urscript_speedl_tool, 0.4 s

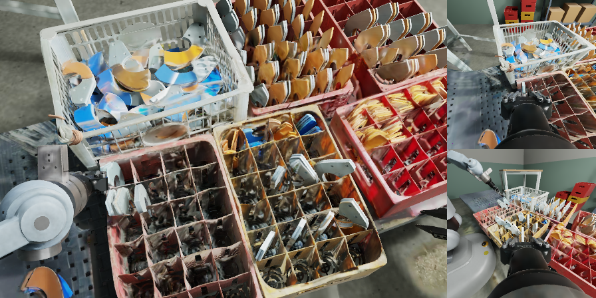R 380 727 235, -72 57 40, 49 0 87, 30. L -264 770 351, -2 81 58, 100 0 2, 18. Camera 987, 0 88 47, 100 0 0

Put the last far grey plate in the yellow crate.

speedl(in_tool([0.000, 0.000, 0.000, 0.00, 0.00, 0.00]), a=5) # right
rq_move(180) # right
speedl(in_tool([-0.009, 0.000, 0.090, 0.00, 0.00, -0.03]), a=5) # left
rq_move(212) # left
